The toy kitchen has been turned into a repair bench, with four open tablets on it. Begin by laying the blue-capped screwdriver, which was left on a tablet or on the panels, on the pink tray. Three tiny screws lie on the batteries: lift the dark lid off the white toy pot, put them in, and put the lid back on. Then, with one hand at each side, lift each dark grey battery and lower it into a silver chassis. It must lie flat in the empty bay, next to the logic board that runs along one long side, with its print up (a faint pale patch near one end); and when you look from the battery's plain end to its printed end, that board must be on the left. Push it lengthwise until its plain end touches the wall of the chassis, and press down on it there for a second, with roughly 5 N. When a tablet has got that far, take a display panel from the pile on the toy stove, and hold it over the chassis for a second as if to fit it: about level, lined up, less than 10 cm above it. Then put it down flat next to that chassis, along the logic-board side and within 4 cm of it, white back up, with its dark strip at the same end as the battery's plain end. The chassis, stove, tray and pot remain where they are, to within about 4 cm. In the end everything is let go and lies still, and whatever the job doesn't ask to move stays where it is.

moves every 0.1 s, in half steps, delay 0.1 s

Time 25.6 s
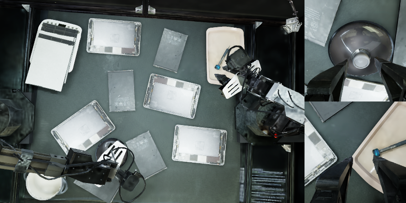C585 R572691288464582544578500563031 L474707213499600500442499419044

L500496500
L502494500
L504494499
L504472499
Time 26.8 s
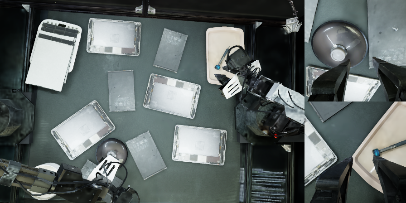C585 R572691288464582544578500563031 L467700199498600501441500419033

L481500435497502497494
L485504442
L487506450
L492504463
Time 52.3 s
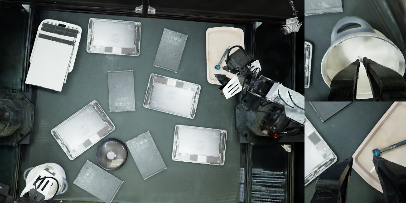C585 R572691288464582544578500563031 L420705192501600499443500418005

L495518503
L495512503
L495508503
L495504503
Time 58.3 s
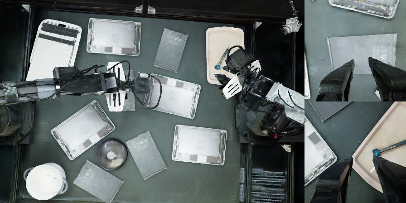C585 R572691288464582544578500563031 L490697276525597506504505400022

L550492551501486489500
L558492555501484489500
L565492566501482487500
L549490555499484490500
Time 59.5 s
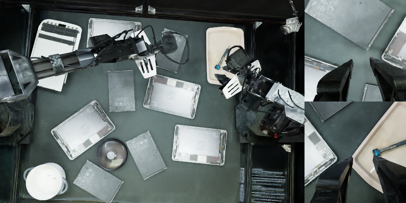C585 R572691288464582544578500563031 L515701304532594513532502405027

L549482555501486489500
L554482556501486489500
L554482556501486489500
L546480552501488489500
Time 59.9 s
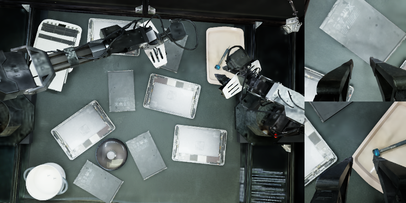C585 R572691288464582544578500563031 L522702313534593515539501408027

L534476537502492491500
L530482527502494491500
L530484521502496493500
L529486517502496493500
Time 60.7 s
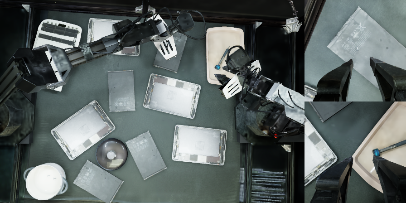C585 R572691288464582544578500563031 L528706318535592516542500409027

L521478517502498493500
L518476514502498493500
L515472511502498493500
L511470510502498493500
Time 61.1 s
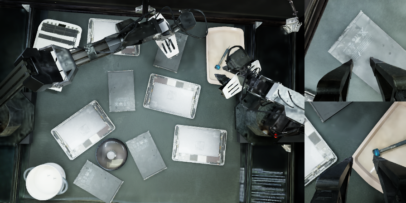C585 R572691288464582544578500563031 L530707319535592516542500409027

L510470506502498493500
L510470506502498493500
L510470506502498493500
L510474506503498495500
L507474504
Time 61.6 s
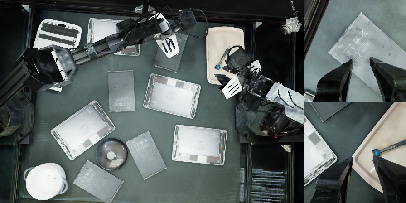C585 R572691288464582544578500563031 L531706320536592517543500410027

L505482503
L502486501
L502486501
L502486500
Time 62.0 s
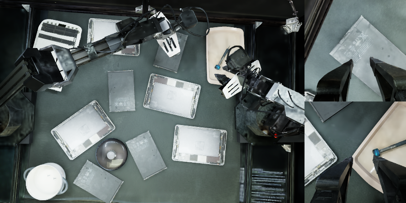C585 R572691288464582544578500563031 L531705320536592517543500410027

L502490500
L500494502
hold
hold
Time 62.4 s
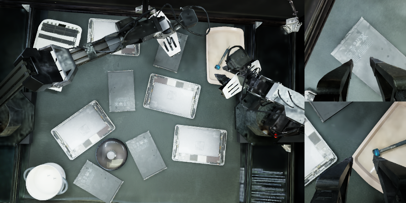C585 R572691288464582544578500563031 L531704320537591518543500410027

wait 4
L500514498500500500495
L498524500500500500495
L498532500
L496532499
L493530498
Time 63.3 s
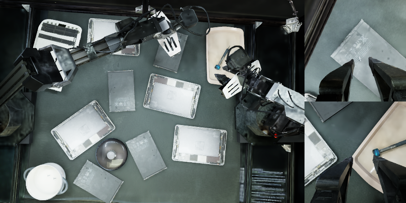C585 R572691288464582544578500563031 L532705321539590519543500410023

L491536498
L491538498
L491542498
L491548498497500505500
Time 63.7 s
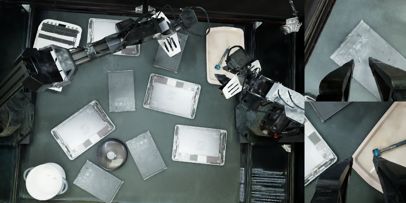C585 R572691288464582544578500563031 L532706321540590519543500410023

L491544496497500505500
L489544497496500507500
L487542497496500507500
L487542497496500507500
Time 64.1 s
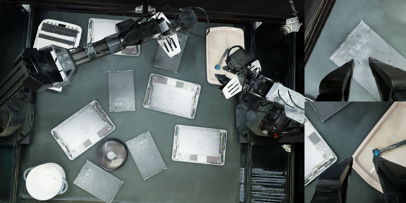C585 R572691288464582544578500563031 L532707321540590519543500410023

L489538499498500507500
L489538499498500507500
L491530498
L495520497
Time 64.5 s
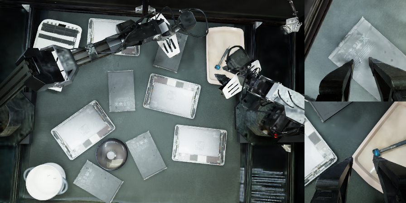C585 R572691288464582544578500563031 L531710321538591518543500410023

L496514499
L496506501
L498504500
hold
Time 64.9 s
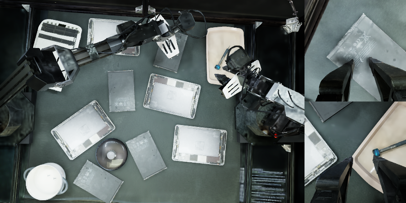C585 R572691288464582544578500563031 L531711321537591518543500410023

hold
L500500500500500500478
L500500500500500500478
L500500498500500500491
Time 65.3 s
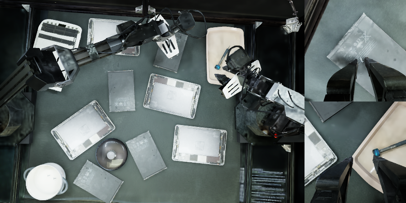C585 R572691288464582544578500563031 L531711321537591518543500410004

hold
hold
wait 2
L500468498
L500438498
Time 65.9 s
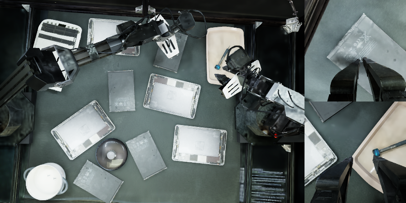C585 R572691288464582544578500563031 L530711320536592517543500410004

L484430477500506502497
L475422459504512499497
L465426445504514499497
L462444433502516500497
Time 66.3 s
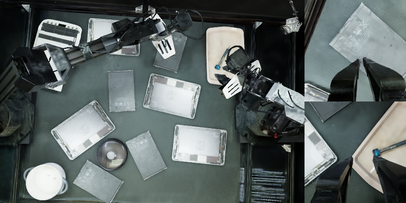C585 R572691288464582544578500563031 L524704316533593516540501408004

L461462428502518501497
L457470429502518501497
L471474445502514500497
L472474447502514500497
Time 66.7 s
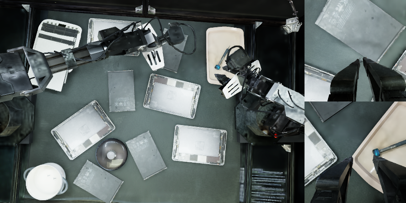C585 R572691288464582544578500563031 L516701305532594513531503405004

L464478441502516501497
L460476432503518503497
L473478445502514501497
L471480445500514502497
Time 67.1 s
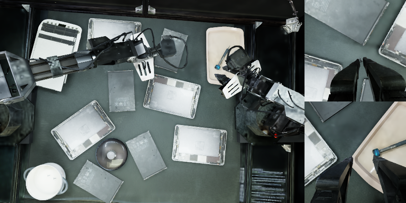C585 R572691288464582544578500563031 L508700295530595511522504403004

L463482444500516502497
L456482433501518504497
L472484447502514501497
L471486445500514502497
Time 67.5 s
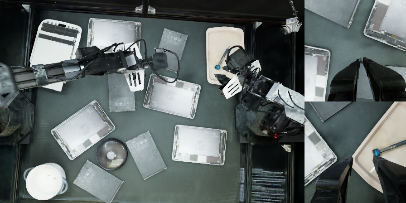C585 R572691288464582544578500563031 L501698286527596508514505401004

L462486442501516504497
L454486433501518504497
L470488446500516502497
L468490448501516504497
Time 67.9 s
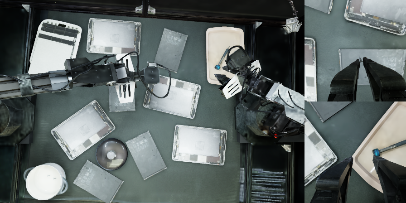C585 R572691288464582544578500563031 L493697277525597506504505400004

L460490442501516504497
L452490434501518506497
L465492445501514504497
L466494447501514504497
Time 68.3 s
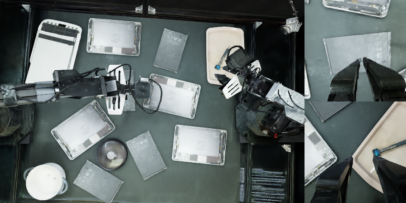C585 R572691288464582544578500563031 L486695268522597504496505400004

L458496443500516506497
L451494432500518508497
L466496447501514506497
L464496447501514506497
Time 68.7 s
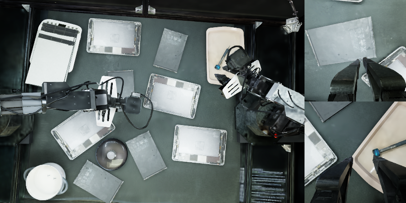C585 R572691288464582544578500563031 L477694258519598503486506401004

L456498443500516506497
L448496435500518508497
L462498448500514506497
L462498448500514506497
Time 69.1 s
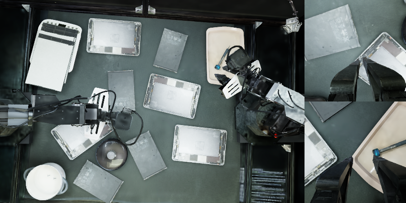C585 R572691288464582544578500563031 L471693249516599501477505403004

L454500444500514508497
L448498433500516508497
L462500448501512506497
L462500450501512506497
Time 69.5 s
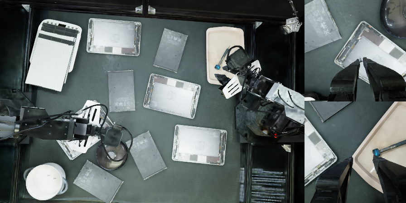C585 R572691288464582544578500563031 L463692240513599500468505405004

L455500446500514508497
L448498435501518510497
L460500448502512508497
L460502448502512508497
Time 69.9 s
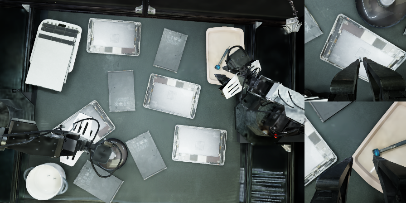C585 R572691288464582544578500563031 L455691231510600500460504408004

L454502444500514508497
L448500433500516508497
L458502451500512508497
L458500451502512508497
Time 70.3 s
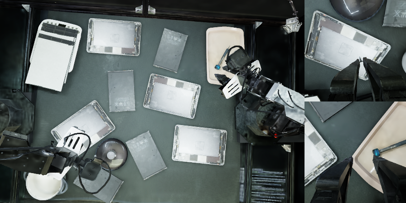C585 R572691288464582544578500563031 L447690221506600499452502412004

L453500446502512508497
L446500433502516510497
L458500451502512508497
L459500453501508506497
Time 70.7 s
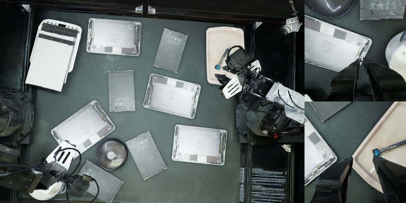C585 R572691288464582544578500563031 L439689212503600500445501416004

L457498445501506504497
L448500433501508506497
L460500448501508506497
L462500450
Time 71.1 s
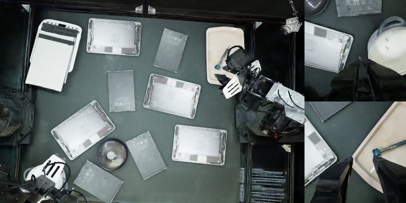C585 R572691288464582544578500563031 L431689204500600500442500419004

L462500440
L452502428
L463504445
L478534462
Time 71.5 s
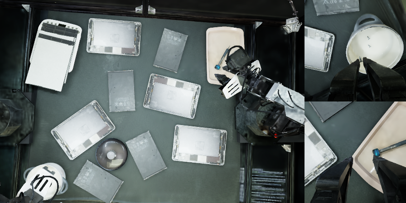C585 R572691288464582544578500563031 L423688195500600500442500419004

L489556474
L488566478
L486562485
L489554490
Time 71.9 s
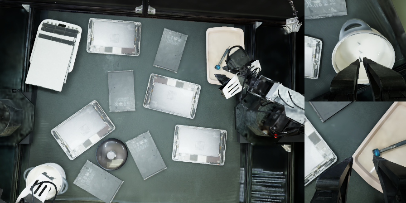C585 R572691288464582544578500563031 L422697190501600499442499418004

L493548496
L494542501
L496536501
L496532501
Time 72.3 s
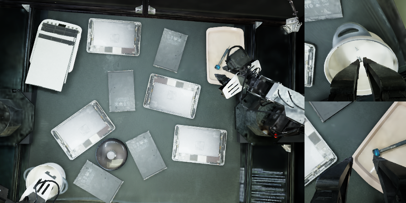C585 R572691288464582544578500563031 L422702190501600499442499418004

L496528501
L494528501
L494528501
L494526501
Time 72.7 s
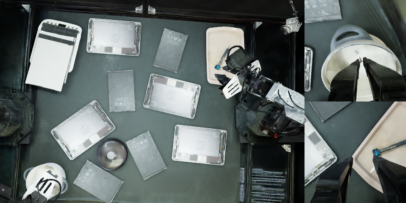C585 R572691288464582544578500563031 L422705190501600499442499418004

L494520501
L494514501
L495512503
L495512503
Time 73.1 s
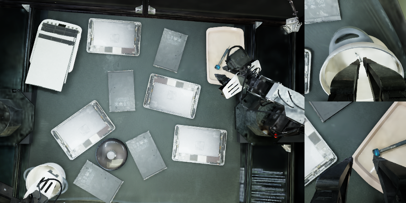C585 R572691288464582544578500563031 L422706190500600499442499418004

L496508501
L498506500
hold
hold
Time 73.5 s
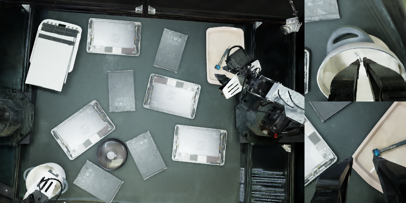C585 R572691288464582544578500563031 L421707190500600500442500418004

hold
hold
L502500500498500499515
L500500498498500500515
L500500500500500500511
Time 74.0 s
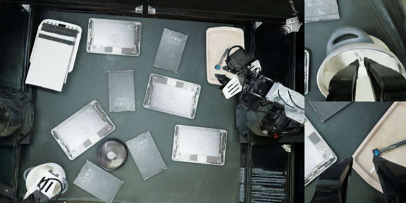C585 R572691288464582544578500563031 L421707190500600500442500418016

hold
hold
hold
hold
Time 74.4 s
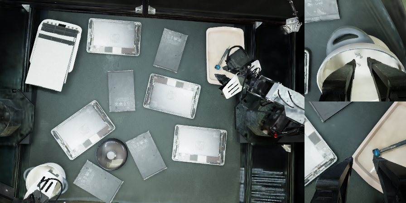C585 R572691288464582544578500563031 L421707190500600500442500418018

L499472502
L499444502
L510408499
L518386499
L546416509
